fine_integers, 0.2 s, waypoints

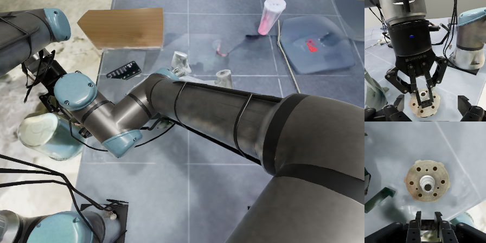R 327 283 108, 15 21 -97, -81 59 1, 25. L 355 329 166, -61 -58 -54, -62 77 -12, 87. Camera 73 2 748, 39 1 -92, 1 -100 -1
32737,28281,10845,-13128,25945,1831,2483,35515,32859,16571,6563,-20820,5226,8747

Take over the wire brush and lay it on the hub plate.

32749,28300,10833,-13149,25928,1847,0,35887,33221,12365,8387,-16984,6517,8752
